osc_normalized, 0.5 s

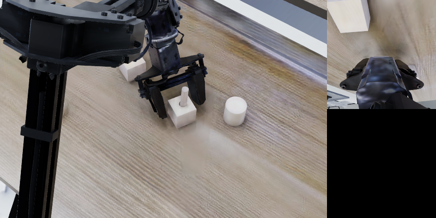R 340 74 23, -24 -45 -86, 87 -49 1, 46. Camera -4 -152 584, 47 34 -81, 59 -81 0

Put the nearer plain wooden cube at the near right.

[0.068, 0.332, 0.198, 0.549, -0.273, 0.096, -1.00]
